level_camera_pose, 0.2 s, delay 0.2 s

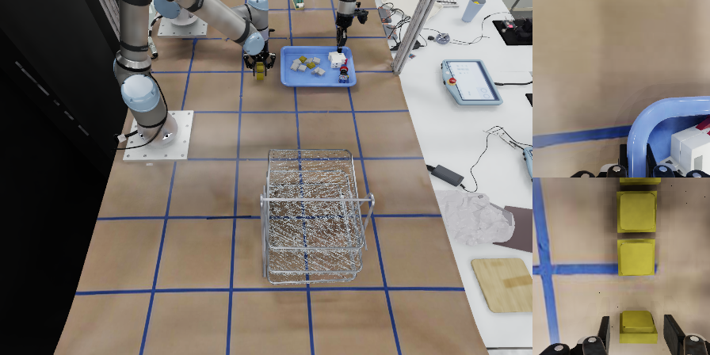R -35 958 1081, -1 99 -11, 100 1 1, 50. L 343 967 1249, -1 96 -26, -2 -26 -96, 16. Camera 988, -1 87 49, 100 1 0
R491740520499599489600501501050 L586742562499596474498474404016

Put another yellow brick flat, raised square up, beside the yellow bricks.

R491739522500588453600500501050 L586742562499597474498474404000
